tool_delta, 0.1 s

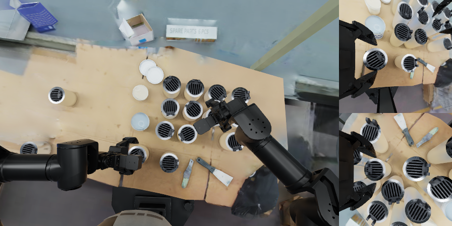R 203 885 83, -1 100 0, -51 -1 86, 92. L -136 884 -84, 41 91 -2, -8 1 -100, 92. Camera 980, 0 99 11, 100 0 0

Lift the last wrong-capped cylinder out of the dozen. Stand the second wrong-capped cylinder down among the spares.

R500497521501500500501 L495505523499500500500
